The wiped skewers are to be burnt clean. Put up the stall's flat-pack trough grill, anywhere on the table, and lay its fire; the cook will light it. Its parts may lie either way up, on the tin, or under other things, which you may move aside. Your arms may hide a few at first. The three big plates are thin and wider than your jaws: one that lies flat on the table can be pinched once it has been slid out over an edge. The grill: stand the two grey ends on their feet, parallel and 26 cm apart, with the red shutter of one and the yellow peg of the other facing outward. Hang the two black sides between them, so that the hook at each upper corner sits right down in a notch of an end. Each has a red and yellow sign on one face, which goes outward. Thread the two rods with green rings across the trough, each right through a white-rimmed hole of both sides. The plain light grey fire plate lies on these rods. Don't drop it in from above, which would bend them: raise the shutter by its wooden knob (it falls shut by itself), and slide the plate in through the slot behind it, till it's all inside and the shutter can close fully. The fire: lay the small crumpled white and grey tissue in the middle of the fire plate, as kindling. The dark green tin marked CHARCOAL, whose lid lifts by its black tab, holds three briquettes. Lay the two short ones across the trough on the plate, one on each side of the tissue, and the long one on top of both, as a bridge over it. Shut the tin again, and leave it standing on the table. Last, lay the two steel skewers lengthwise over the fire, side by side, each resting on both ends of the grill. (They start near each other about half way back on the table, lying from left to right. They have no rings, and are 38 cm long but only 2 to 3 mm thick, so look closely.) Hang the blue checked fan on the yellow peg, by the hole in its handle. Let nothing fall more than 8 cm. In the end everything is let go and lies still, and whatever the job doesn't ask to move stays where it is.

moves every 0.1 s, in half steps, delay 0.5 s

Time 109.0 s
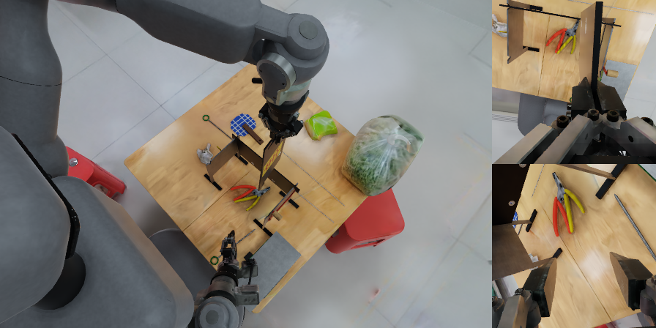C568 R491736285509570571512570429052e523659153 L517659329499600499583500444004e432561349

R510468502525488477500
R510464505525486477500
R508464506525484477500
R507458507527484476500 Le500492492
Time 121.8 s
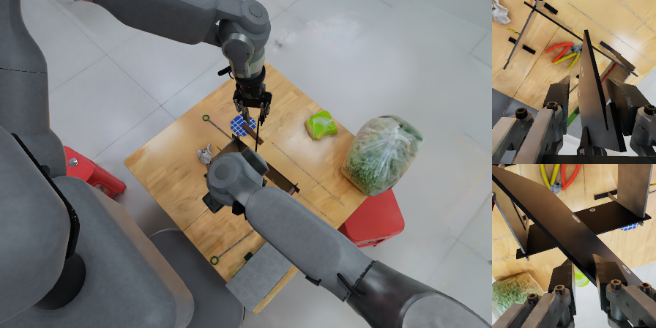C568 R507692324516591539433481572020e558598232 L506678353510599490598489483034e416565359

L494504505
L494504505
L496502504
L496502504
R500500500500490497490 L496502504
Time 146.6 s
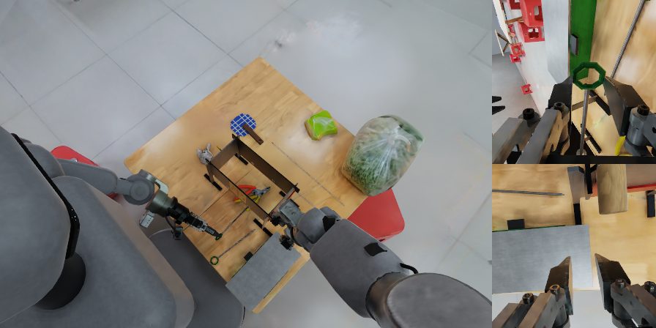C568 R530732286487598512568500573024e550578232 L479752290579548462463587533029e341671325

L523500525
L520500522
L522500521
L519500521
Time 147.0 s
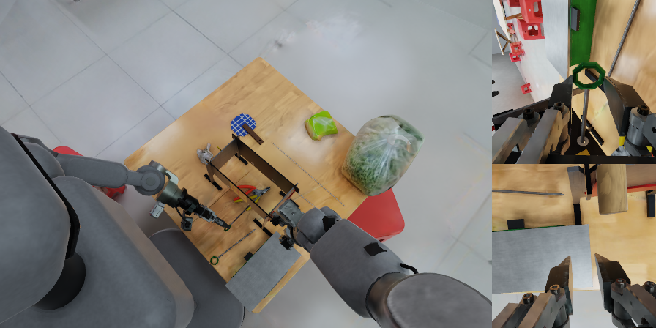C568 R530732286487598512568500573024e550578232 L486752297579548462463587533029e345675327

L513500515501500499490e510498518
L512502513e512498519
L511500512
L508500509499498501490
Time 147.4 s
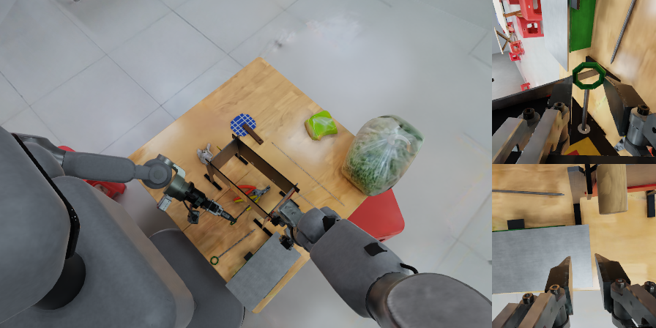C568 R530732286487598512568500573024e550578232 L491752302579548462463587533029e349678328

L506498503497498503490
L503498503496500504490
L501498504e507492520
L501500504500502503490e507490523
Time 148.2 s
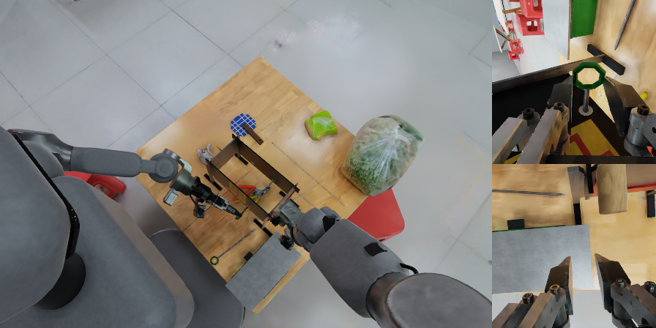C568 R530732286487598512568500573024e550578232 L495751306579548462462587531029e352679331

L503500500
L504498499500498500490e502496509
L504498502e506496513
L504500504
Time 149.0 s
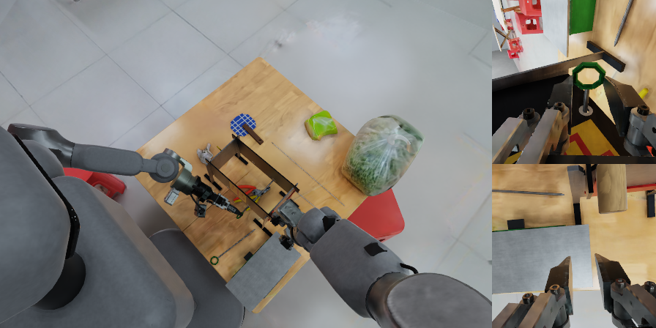C568 R530732286487598512568500573024e550578232 L496752307579549463462587532029e353678334

hold
hold
hold
hold
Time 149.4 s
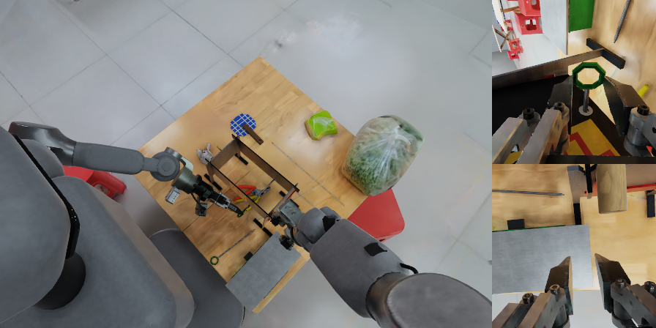C568 R530732286487598512568500573024e550578232 L496752308579549463462587533029e354678335

hold
hold
hold
hold
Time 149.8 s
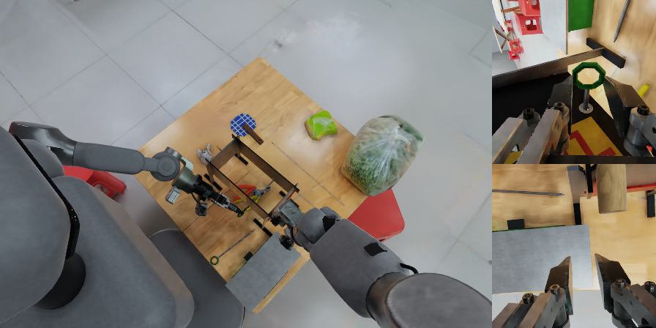C568 R530732286487598512568500573024e550578232 L496752308579548463463587534029e354678335

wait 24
L504498504
L508498509
L512500513
L512500516
L508500512
L507502510
L508502512e511496515
L508504512e512496516
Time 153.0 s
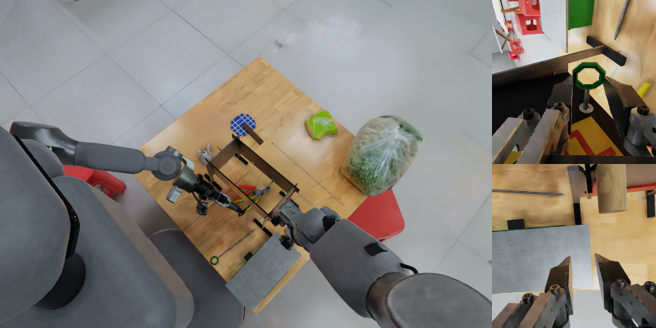C568 R530732286487598512568500573024e550578232 L497752309579548463463587534029e355678336

L504504507
L503504503
L503502500
L501500499
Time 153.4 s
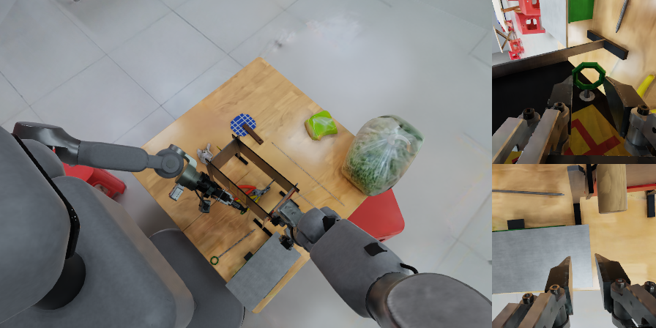C568 R530732286487598512568500573024e550578232 L499752311579548462463587534029e357679336

L499498496
L497498497
L496500498e501490513
L496500498499500501514e501490513
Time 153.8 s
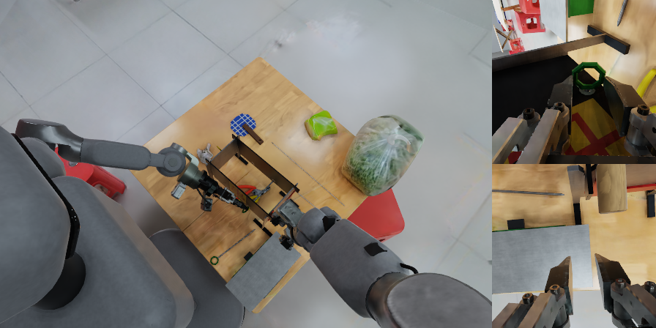C568 R530732286487598512568500573024e550578232 L501752312579548463463587534029e358679338

L497500500499500501510
L499500501500500500508
hold
L496504501
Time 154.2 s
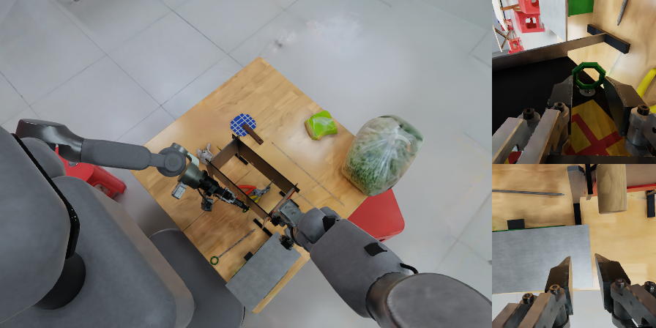C568 R530732286487598512568500573024e550578232 L501752312579548463463587534029e358679338

L496504501
hold
hold
hold
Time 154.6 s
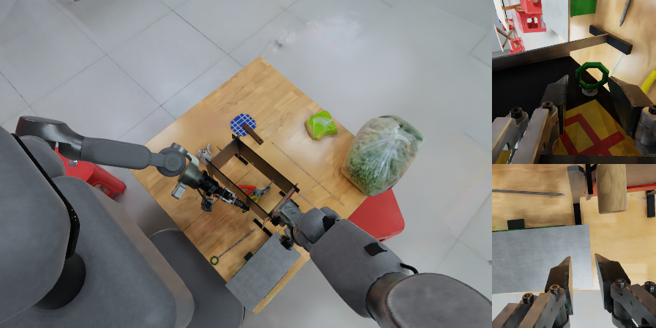C568 R530732286487598512568500573024e550578232 L501752312579548462463587533037e358678340

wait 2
R492508483510496493500 L473484511499498501500
R486514467519492488500 L446470521496496501500
R468520440525490489500 L455480503486488505500
R467522436528488486500 L477498478475480509500
R460526426526488487506 L485510460471478510500
R459530424526488487506e529560436 L488510463471476510500
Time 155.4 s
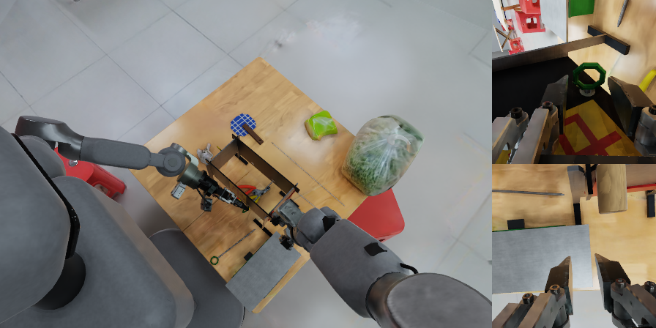C568 R531732286489598514568497573024e550578230 L499752312579548463463587533037e357677340

R462532422526490487506e530576432 L488510463471476510500
R462532422527492489500 L489510464471476510500
R463534420526492487500 L488512465471476510500
R466536418523492487500 L488512465473478508500
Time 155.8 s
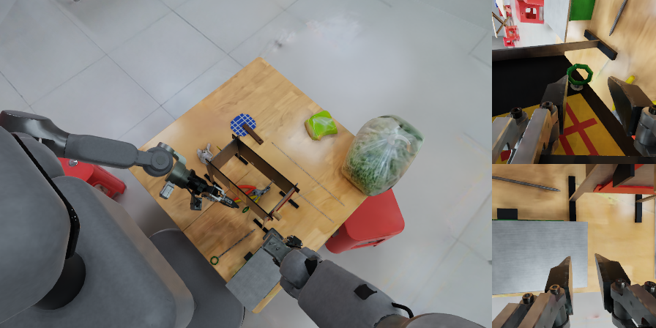C568 R528735278499594534559474576024e554583221 L492750312581548465456588518037e351672339

R469538420523490487505e507602430 L488512465473478508500
R474538424522490486505e498600421 L488512465471476510500
R481534431519494488500 L489512464471476510500
R483528445516494491500 L489512464471476510500
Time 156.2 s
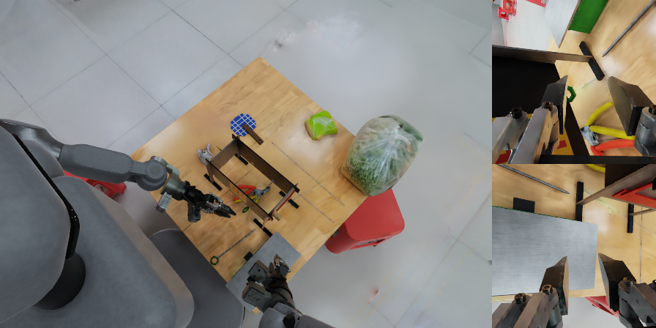C568 R522739268505583556546449572030e559597209 L489753305583548470448585492037e347673333

R488522460512496492500 L488510465471476510500
R490518468509496492500e484540452 L488510465473476511500
R487516468513494491500e480542445 L489512467471476510500e486510448
R492518461518494490500 L490510466473476508500e487510447
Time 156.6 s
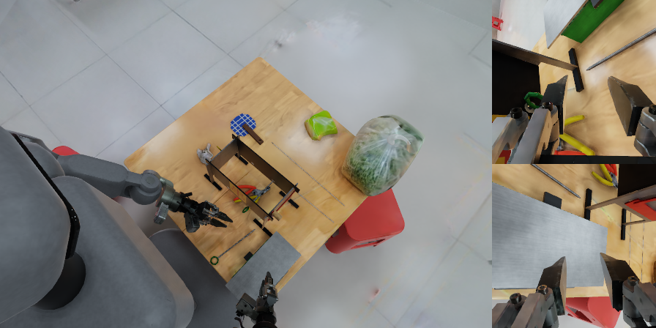C568 R516743256508570571534431563034e560615197 L486757299584548475446577466037e344675327

R489520461513496491500 L486514470474476510500
R489520467509496492500 L487512468471476510500
R486516470512494492500e479540468 L492508473474478507500
R486520464516492491500e474548462 L491508475478480506500
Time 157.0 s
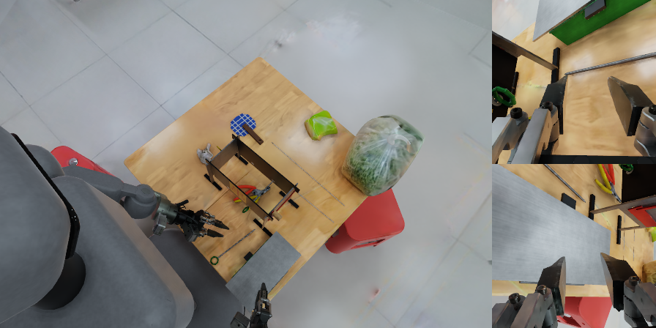C568 R513746249509561579527422557035e558626189 L483760292584550480448563442037e342676320

R491522463513494491500 L492508483484484506500
R490522468512494492500 L495506486486488505500
R485524471516492491500e471552477 L495506486484486506500
R482534462518492490500e460564471 L494508481481484506500
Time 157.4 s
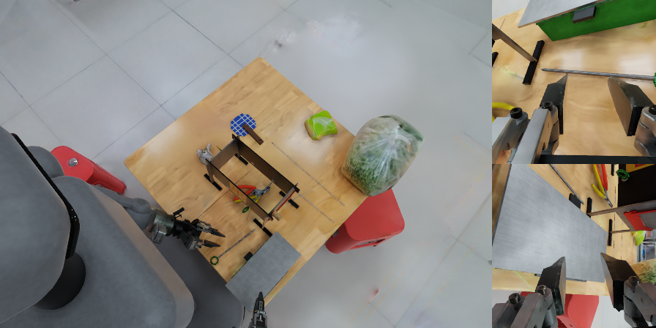C568 R511748243509551585520415549035e555635183 L480763285583553484455546423037e339677311

R485544457516494488500 L495506480483484505500
R481548461515492489500 L495506486486486505500
R483540472512492492500e450546456 L494508487486486505500
R494530476507498493500e453526451 L494508487486486505500
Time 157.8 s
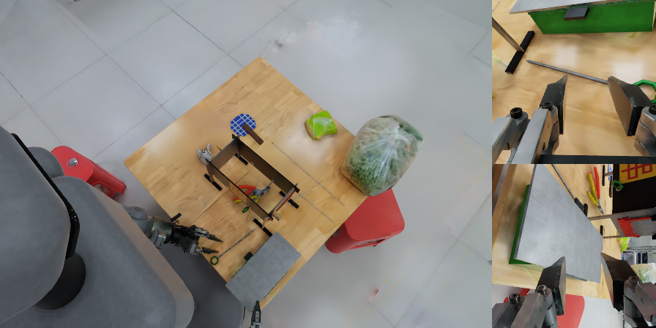C568 R509751238508540591512409539035e550645178 L478765281582555486462534414037e338678305

R504518486 L491512481483484508500
R502508493 L488514478478480509500
L490512480480482507500
Re487490474 L491510484484486506500
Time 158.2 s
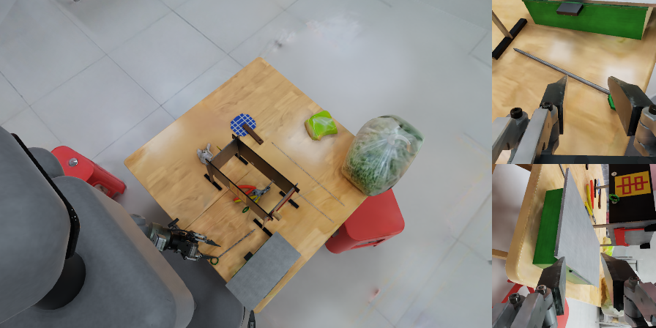C568 R505757231505528596503404528035e542657174 L476766277581557488470522407037e337678299

Re483488469 L495508491488488505500e499498469
R507502496 L497506494491492502500e499498472
L499504496496496501500
R496500501
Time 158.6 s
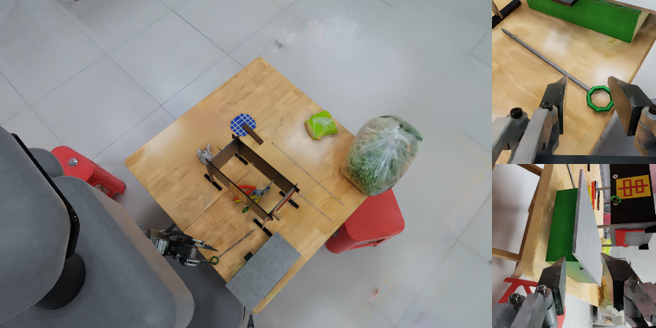C568 R505760229505526596501403526035e537660168 L474768273580559489480508402037e337678293

hold
hold
hold
hold
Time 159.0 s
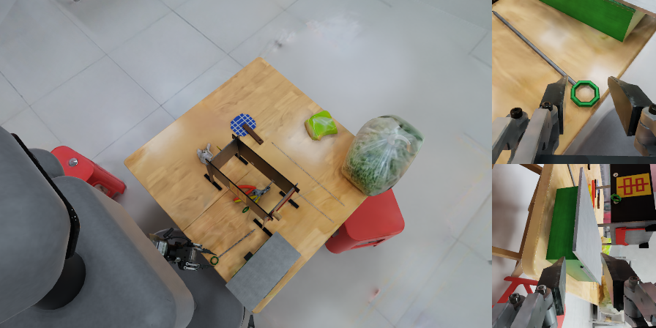C568 R505760228506526596501403526035e536659165 L473770270579561490487500401037e336677288

hold
hold
hold
L499508501
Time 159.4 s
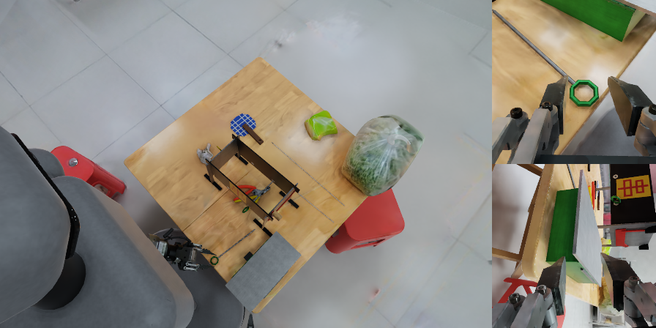C568 R505760229505526596501403526035e535659165 L473770270579561490487500401037e336677288

L499514501
L501510501
L504508502
L503508500
L501512499
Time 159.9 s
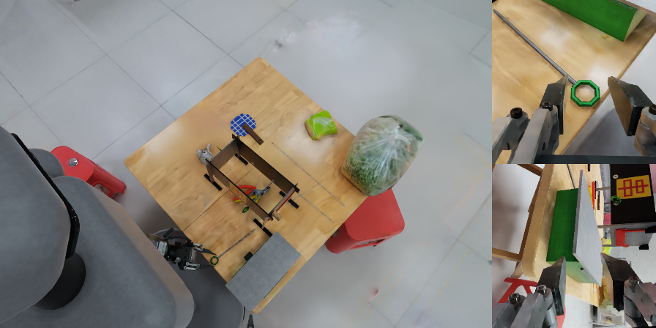C568 R505760229505526596501403526035e535658165 L473770270579561490487500401037e337677288

L501512499
L503510500
L503508500
L501504499499500501462
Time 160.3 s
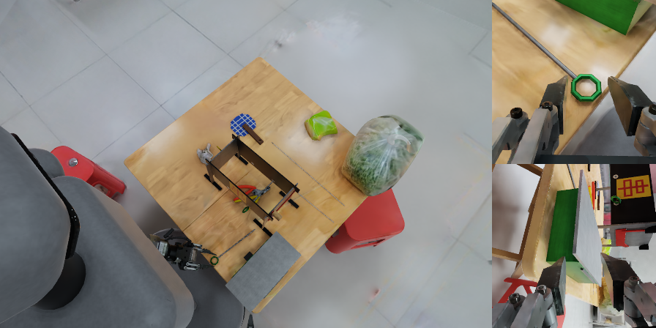C568 R505760229505526596501403526035e535658165 L473772271579561490487500401038e337678287

L499504499499500501462
L497504497499500501472
L497504497499500501472
L497504497499502501472
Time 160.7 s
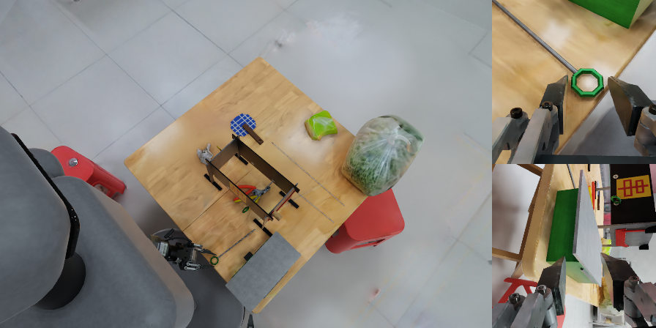C568 R505760229505526596501403526035e535658165 L473774271579561490488500401038e338679287

L499504499
L497504500
L496504501
L496504501
L496504501
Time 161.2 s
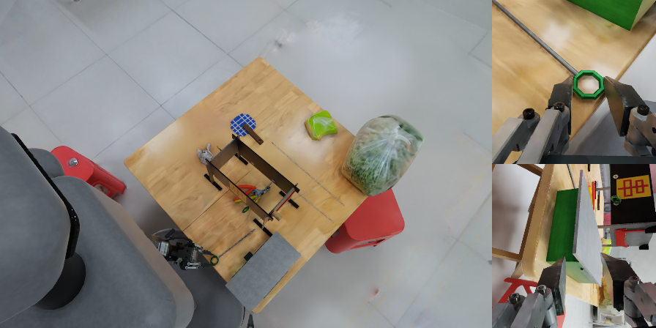C568 R505760229505526596501403526035e535658165 L474774271579561490488500401029e338679287

L496504501
L496504501
L496504501
L494480500
L493456501
L484448503501498499490
L477454510
L440466517500494497490
L416464530500492497490
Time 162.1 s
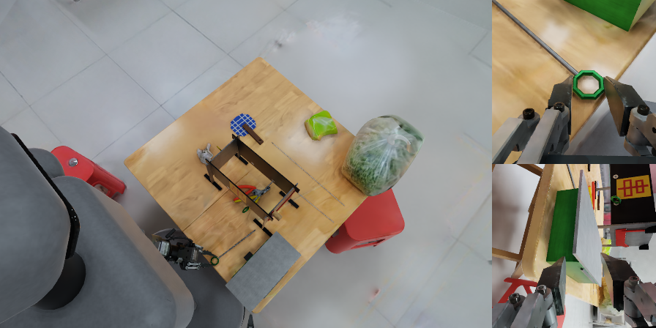C568 R505760229505526596501403526035e535658165 L473774271578561489487499401029e338679287

L409466536500492500490
L423462543499490499490
L448462544499490499490e468434515
L467466544500492500490e478448512
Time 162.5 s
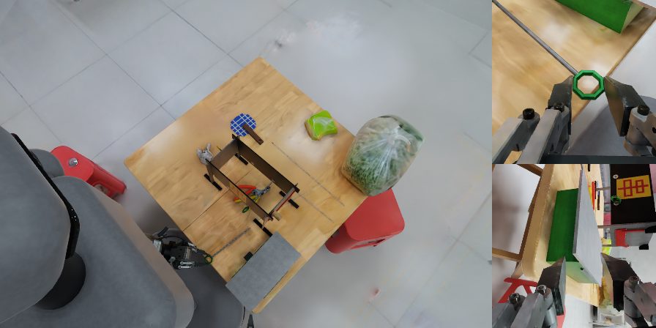C568 R505760229505526596501403526035e535658165 L467768272578562491488500401029e332672290

L491464546500492497490
L502466547502494496490
L520466549502494496490
L533464554500492497490
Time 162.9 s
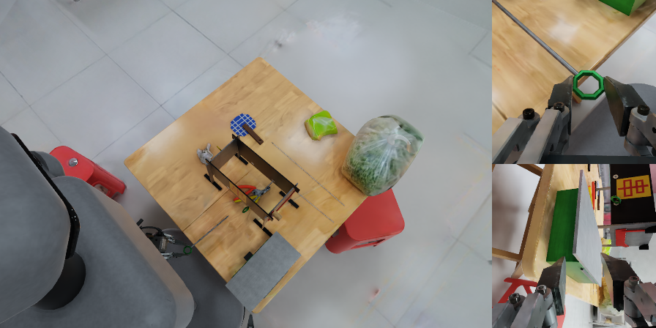C568 R505760229505526596501403526035e535658165 L450762279578562496495499400029e323657296

L537468542500494497490
L534474529
L521484514
L512488508e500504492
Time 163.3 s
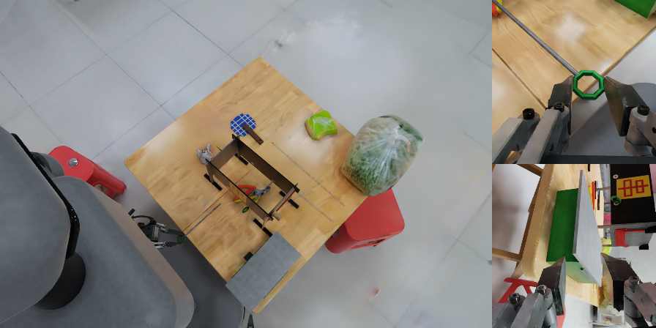C568 R505760229505526596501403526035e535658165 L446757288578562500500499400029e320650298

L508492500e499502490
L507492502
L506492500
L506492500
